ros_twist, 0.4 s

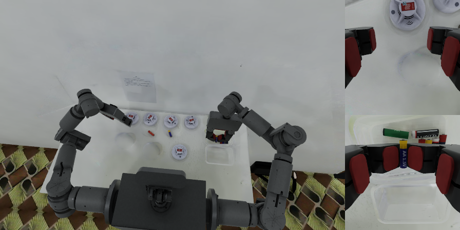R 481 -285 31, 0 1 -100, -5 -100 -1, 2. L 526 333 98, 28 -12 -95, -38 -93 1, 106. Camera -135 -40 1271, 53 4 -85, 9 -100 1

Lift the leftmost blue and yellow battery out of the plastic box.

right_twist: {linear: {x: 0.001, y: 0.000, z: 0.047}, angular: {x: 0.00, y: 0.00, z: 0.00}}
right_gripper: {position: 0.000}
left_twist: {linear: {x: 0.000, y: 0.000, z: 0.000}, angular: {x: 0.00, y: 0.00, z: 0.00}}
left_gripper: {position: 0.106}
